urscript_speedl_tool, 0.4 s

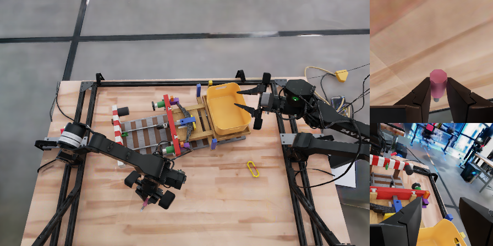R 172 725 432, -94 18 28, 19 -41 89, 35. L -157 966 131, -23 88 -41, 86 0 -50, 14. Camera 1017, -1 90 43, 100 1 0

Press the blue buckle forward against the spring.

speedl(in_tool([0.000, 0.000, 0.000, 0.00, 0.00, 0.00]), a=5) # right
rq_move(140) # right
speedl(in_tool([-0.005, -0.003, -0.006, 0.00, 0.00, 0.00]), a=5) # left
rq_move(255) # left
